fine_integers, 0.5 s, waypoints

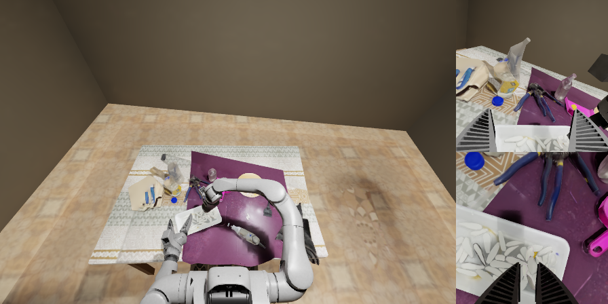R 454 113 80, 15 13 -98, 62 -78 -1, 25. L 357 260 183, 93 0 -36, 13 -94 32, 119. Camera -61 26 1289, 64 -3 -77, -1 -100 3
45436,11253,8020,-28856,-10082,-2894,2491,35689,25961,18327,24055,4247,16516,11857

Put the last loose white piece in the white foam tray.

43309,9263,10940,-28889,-9914,-3007,6130,35689,25961,18327,24054,4247,16516,11857
